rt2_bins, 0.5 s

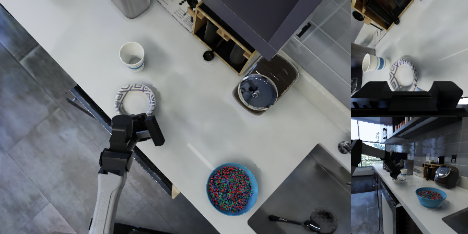R 522 42 239, 66 -15 -73, -70 -48 -53, 38. Camera 386 -134 1178, 19 4 -98, 19 -98 0

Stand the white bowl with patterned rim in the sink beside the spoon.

0 142 120 103 127 138 127 123
